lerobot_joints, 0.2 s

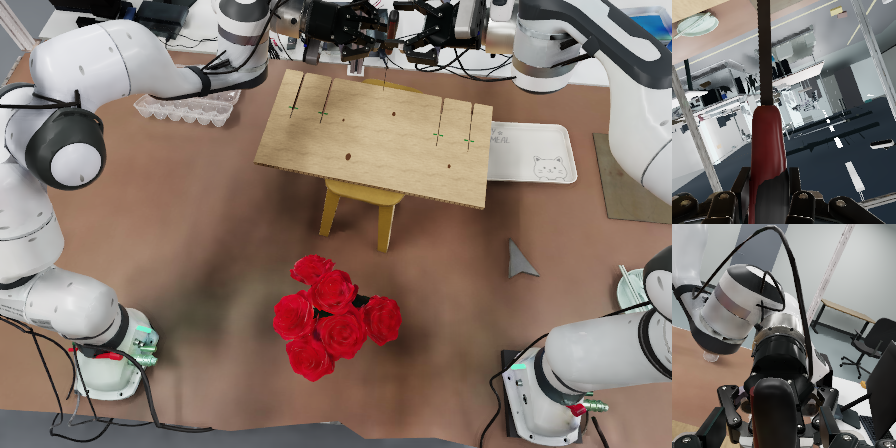R joints 8 -6 21 -111 87 133 -122, 530 -70 582, 23 94 -24, 91 -12 39, 71. L joints -11 24 -30 -86 -81 127 -55, 551 -67 531, -8 -99 -13, 93 -12 35, 30. Camera -206 -18 1196, 44 3 -90, 9 -100 2
{"right_j1.pos": 7.7, "right_j2.pos": -6.1, "right_j3.pos": 20.6, "right_j4.pos": -111.1, "right_j5.pos": 87.3, "right_j6.pos": 133.1, "right_j7.pos": -122.1, "right_grip.pos": 80, "left_j1.pos": -11.1, "left_j2.pos": 24.0, "left_j3.pos": -29.7, "left_j4.pos": -85.8, "left_j5.pos": -80.6, "left_j6.pos": 126.5, "left_j7.pos": -54.8, "left_grip.pos": 34}

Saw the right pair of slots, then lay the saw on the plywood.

{"right_j1.pos": 7.7, "right_j2.pos": -6.1, "right_j3.pos": 20.6, "right_j4.pos": -111.1, "right_j5.pos": 87.3, "right_j6.pos": 133.1, "right_j7.pos": -122.1, "right_grip.pos": 35, "left_j1.pos": -11.1, "left_j2.pos": 24.0, "left_j3.pos": -29.8, "left_j4.pos": -85.8, "left_j5.pos": -80.7, "left_j6.pos": 126.5, "left_j7.pos": -54.8, "left_grip.pos": 0}
